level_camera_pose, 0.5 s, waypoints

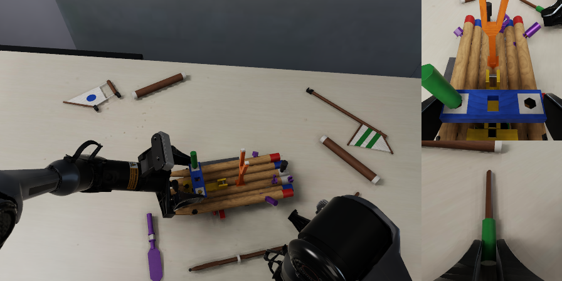R 275 720 247, 60 53 60, 70 0 -71, 12. L -39 640 323, 85 50 18, 21 -1 -98, 83. Camera 734, 0 83 55, 100 0 0
R569680312560553560570500429012 L490660331585550518521499402083

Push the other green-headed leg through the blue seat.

R567666305535560572565540435000 L490660331585550518521500402043
